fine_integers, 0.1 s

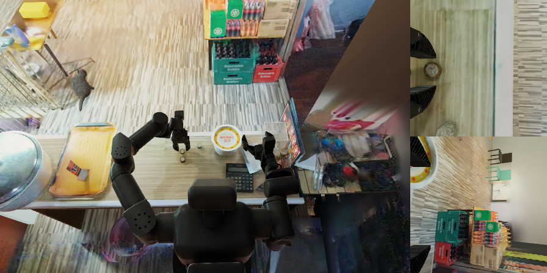R 474 -236 207, 95 13 -28, 13 -99 0, 105. L 495 145 38, 0 0 -100, 0 -100 0, 40. Camera -173 21 1274, 51 -1 -86, -4 -100 -2
47449,-23572,20746,-24503,-1619,-18309,10520,49548,14478,3807,-31396,-77,-60,3958

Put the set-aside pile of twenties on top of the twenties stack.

47449,-23572,20746,-24503,-1619,-18309,10520,49206,14781,2739,-31407,5,6,4006
